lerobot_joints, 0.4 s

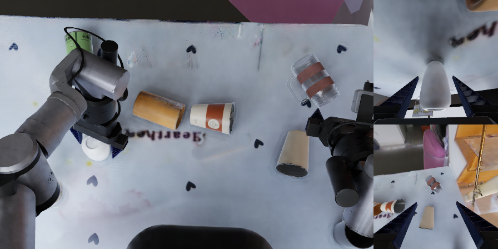R joints -35 -94 45 -137 -28 59 -3, 421 -333 240, 74 -10 -67, -14 -99 0, 102. L joints -69 28 -64 -39 75 90 87, 383 220 45, -28 12 -95, -38 -93 0, 91. Camera 118 -13 1130, 29 1 -96, 3 -100 0
{"right_j1.pos": -34.6, "right_j2.pos": -93.8, "right_j3.pos": 45.1, "right_j4.pos": -136.7, "right_j5.pos": -27.8, "right_j6.pos": 59.2, "right_j7.pos": -3.0, "right_grip.pos": 99, "left_j1.pos": -69.4, "left_j2.pos": 28.3, "left_j3.pos": -64.0, "left_j4.pos": -38.6, "left_j5.pos": 74.6, "left_j6.pos": 89.8, "left_j7.pos": 86.8, "left_grip.pos": 88}

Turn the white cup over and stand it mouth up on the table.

{"right_j1.pos": -34.6, "right_j2.pos": -93.8, "right_j3.pos": 45.1, "right_j4.pos": -136.7, "right_j5.pos": -27.8, "right_j6.pos": 59.2, "right_j7.pos": -3.0, "right_grip.pos": 100, "left_j1.pos": -69.2, "left_j2.pos": 28.7, "left_j3.pos": -64.0, "left_j4.pos": -39.0, "left_j5.pos": 74.6, "left_j6.pos": 89.8, "left_j7.pos": 86.5, "left_grip.pos": 18}
